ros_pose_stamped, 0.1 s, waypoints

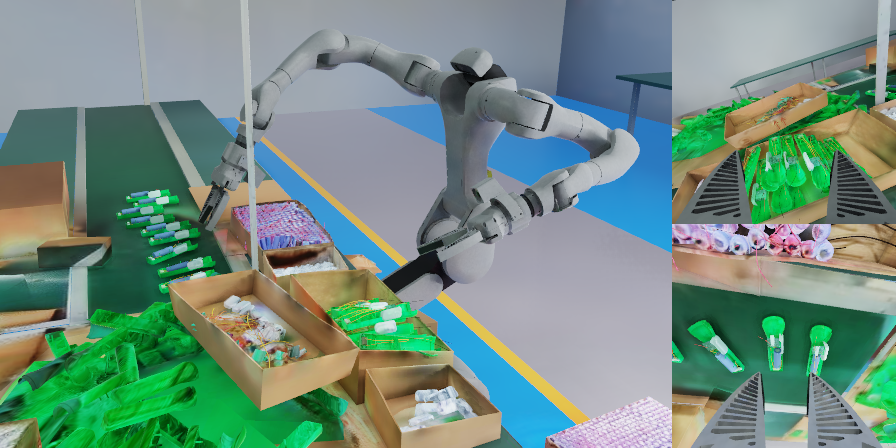R 705 -207 139, 50 7 -86, -13 99 0, 58. L 312 410 226, 94 -3 -35, -13 -95 -28, 119. Camera 1006 1684 818, -32 -88 -34, -94 34 0
right_pose: {position: {x: 0.7046, y: -0.2074, z: 0.1390}, orientation: {x: -0.061, y: 0.963, z: 0.017, w: 0.263}}
right_gripper: {position: 0.0584}
left_pose: {position: {x: 0.3118, y: 0.4104, z: 0.2265}, orientation: {x: -0.810, y: 0.134, z: -0.566, w: 0.078}}
left_gripper: {position: 0.1186}

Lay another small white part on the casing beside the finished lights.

right_pose: {position: {x: 0.7032, y: -0.2097, z: 0.1425}, orientation: {x: -0.063, y: 0.963, z: 0.014, w: 0.263}}
right_gripper: {position: 0.0597}
left_pose: {position: {x: 0.3114, y: 0.4105, z: 0.2261}, orientation: {x: -0.810, y: 0.132, z: -0.565, w: 0.079}}
